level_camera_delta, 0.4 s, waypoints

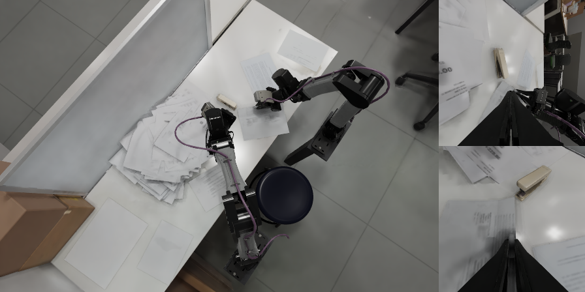R 176 1137 429, -68 72 -11, -18 -1 98, 8. L 27 1034 363, 20 63 75, 47 -73 49, 0. Camera 1166, 0 98 21, 100 0 0

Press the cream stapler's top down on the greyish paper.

R501500499500500501492 L501500500500501500500
